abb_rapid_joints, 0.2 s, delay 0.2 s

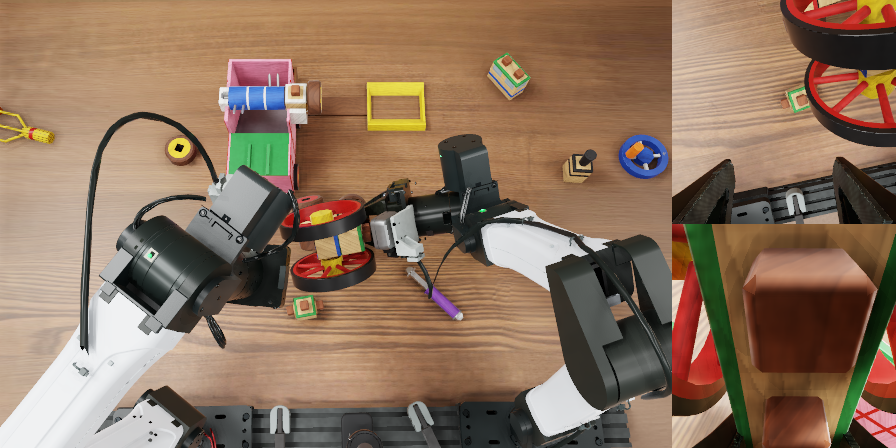R joints 18 100 42 11 -67 -80, 280 1 124, -2 95 -30, 82 19 54, 31. L joints -38 69 74 -80 -2 -29, 185 118 237, 23 -13 -96, -15 -98 9, 49. Camera 20 23 905, 32 0 -95, -2 -100 -1
T_ROB_R: MoveAbsJ [18.5,100.3,42.2,10.8,-66.8,-79.8], vmax, fine, tool0;
T_ROB_R: g_MoveTo 31.2;
T_ROB_L: MoveAbsJ [-38.0,69.4,74.4,-80.2,-2.1,-28.7], vmax, fine, tool0;
T_ROB_L: g_MoveTo 49.5;

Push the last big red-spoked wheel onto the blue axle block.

T_ROB_R: MoveAbsJ [16.6,98.1,49.5,-9.0,-66.7,-71.8], vmax, fine, tool0;
T_ROB_R: g_MoveTo 0.0;
T_ROB_L: MoveAbsJ [-37.7,68.6,75.7,-80.4,-2.1,-28.4], vmax, fine, tool0;
T_ROB_L: g_MoveTo 50.1;
